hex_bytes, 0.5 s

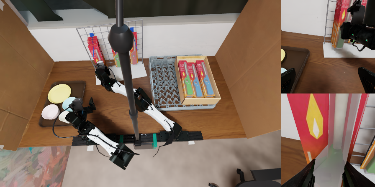R -315 795 694, -33 14 93, 94 -1 33, 36. L -372 776 393, -10 13 99, 99 -12 11, 91. Camera 976, -1 87 49, 100 1 0

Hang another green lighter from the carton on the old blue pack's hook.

80A803808823818805725800800800800800800000
